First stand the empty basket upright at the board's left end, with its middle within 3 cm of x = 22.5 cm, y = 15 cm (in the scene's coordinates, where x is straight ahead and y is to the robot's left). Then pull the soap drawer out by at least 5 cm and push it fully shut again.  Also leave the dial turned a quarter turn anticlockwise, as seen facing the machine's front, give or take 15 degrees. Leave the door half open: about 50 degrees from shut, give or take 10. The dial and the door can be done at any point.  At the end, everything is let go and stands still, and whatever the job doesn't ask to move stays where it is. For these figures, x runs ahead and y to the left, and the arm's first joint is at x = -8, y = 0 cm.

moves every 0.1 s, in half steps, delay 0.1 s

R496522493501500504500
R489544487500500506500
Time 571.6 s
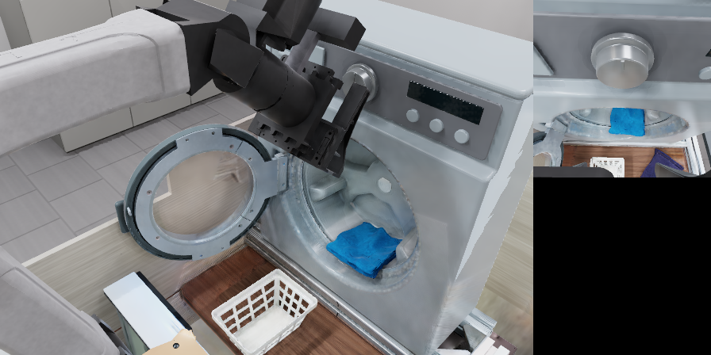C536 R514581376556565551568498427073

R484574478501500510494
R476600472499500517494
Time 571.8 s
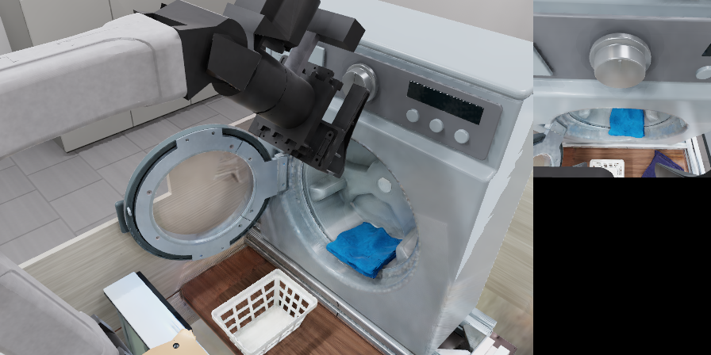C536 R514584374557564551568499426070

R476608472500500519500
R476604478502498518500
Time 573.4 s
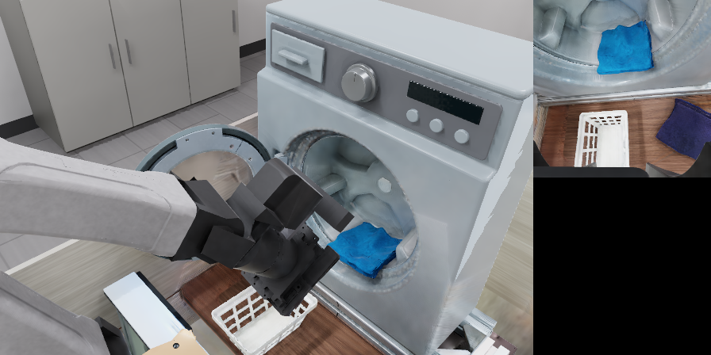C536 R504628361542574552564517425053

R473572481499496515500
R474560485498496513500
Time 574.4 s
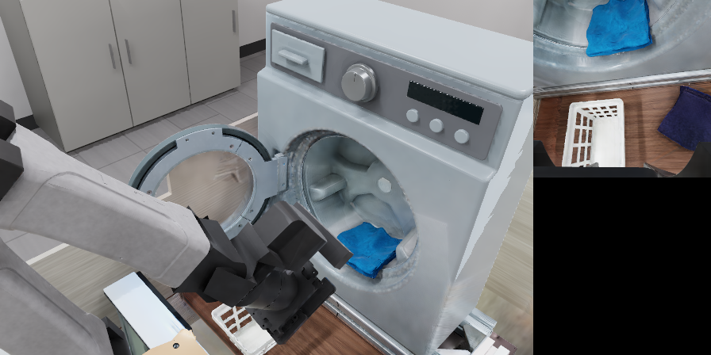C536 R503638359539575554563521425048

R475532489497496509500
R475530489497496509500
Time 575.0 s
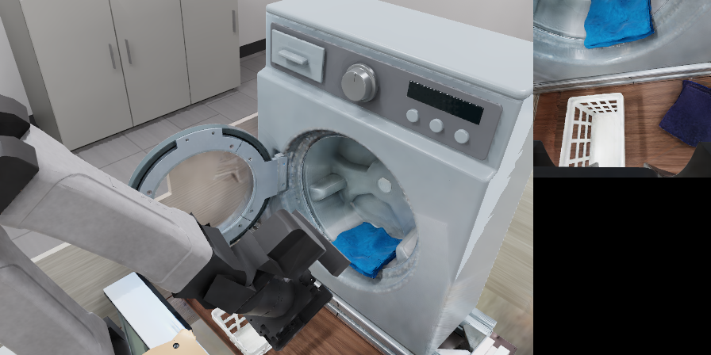C536 R501642358536577553563522426048

R493506498
hold
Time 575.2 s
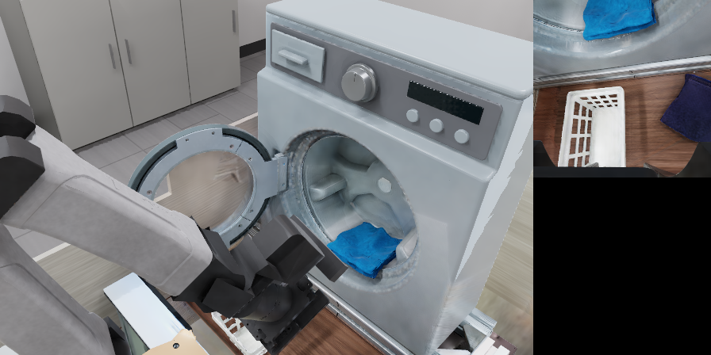C536 R500642357535577553563523426048

hold
hold
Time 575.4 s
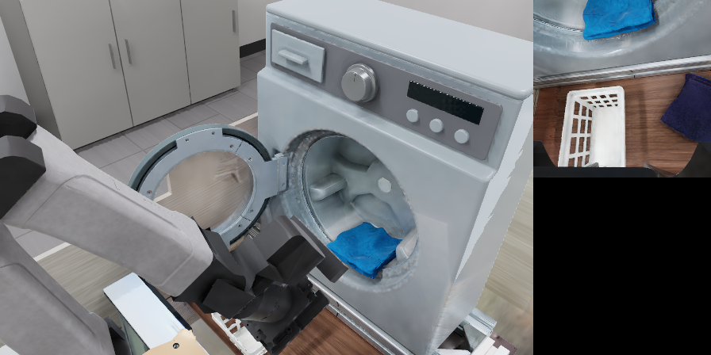C536 R500642357535577554563523426048

R505516509
R512532519
R521540527500498500489
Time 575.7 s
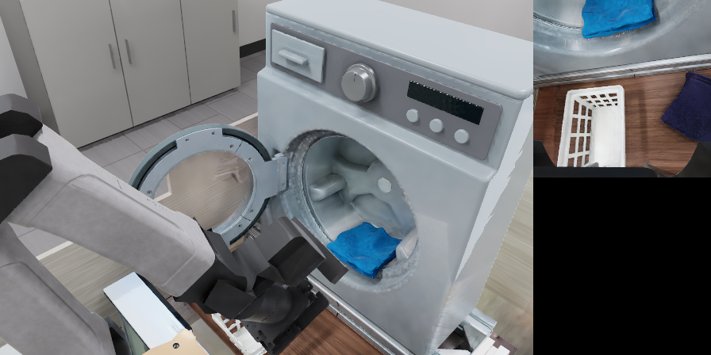C536 R500645357532579553563524426048

R529532533503500495489
R536518533505500490495
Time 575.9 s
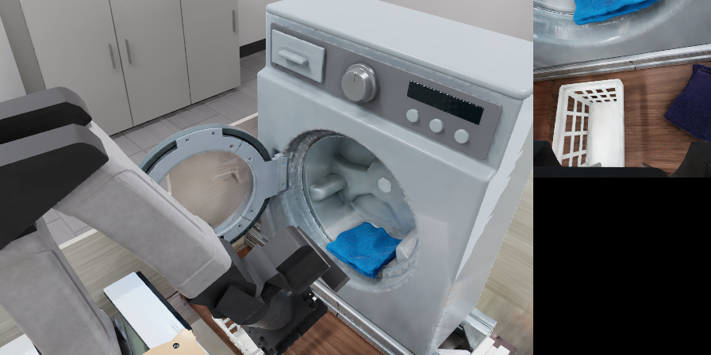C536 R500649358530580552563524426037

R538508534505502488506
R539502529505504488500
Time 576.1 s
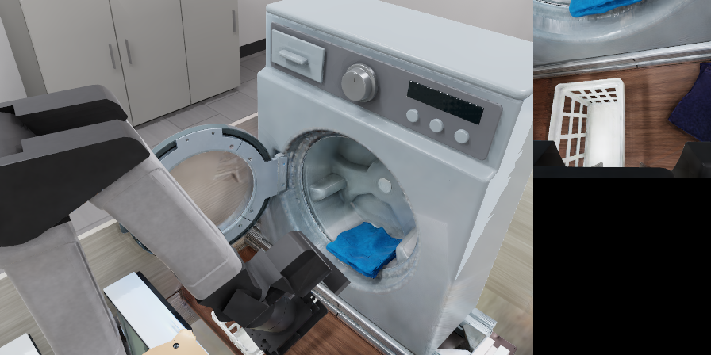C536 R500652360529580552564525427039

R536498526505504488500
R539494523505506488500
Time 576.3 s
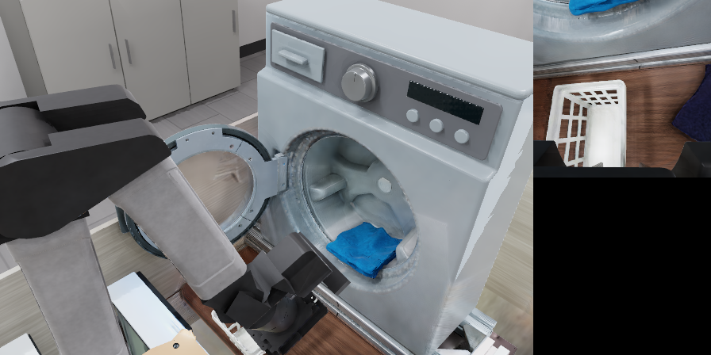C536 R500654361528580553565525428038

R539494523505506488500
R537496524503506489500
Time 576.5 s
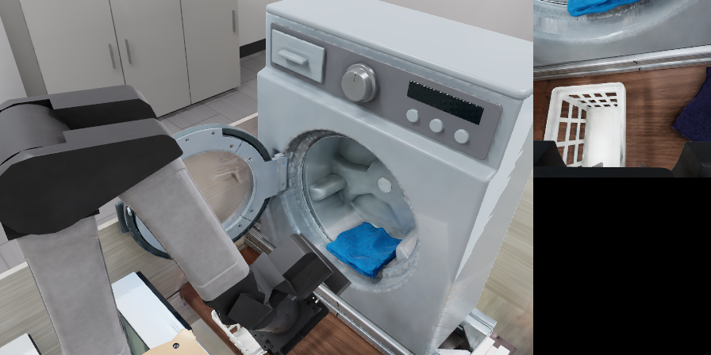C536 R501654362529579553565525428038

R537498524503504489500
R539494523503506489500
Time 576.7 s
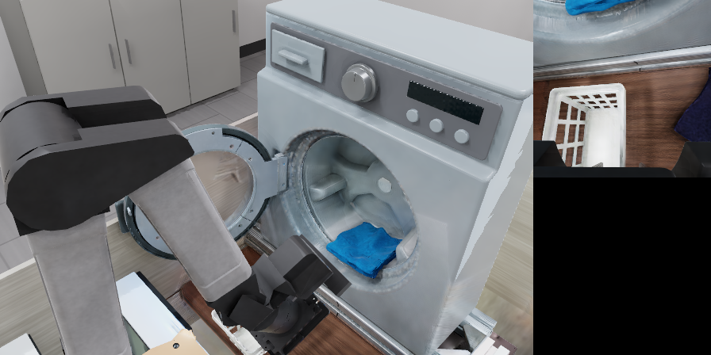C536 R501656362529579554565525428038

R538490519503506489500
R538484519503506489500
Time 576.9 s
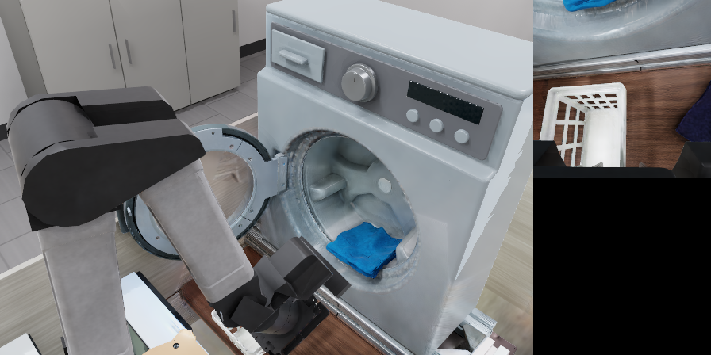C536 R501657363528579554565525428038

R537482517503506489500
R535484516501506491500
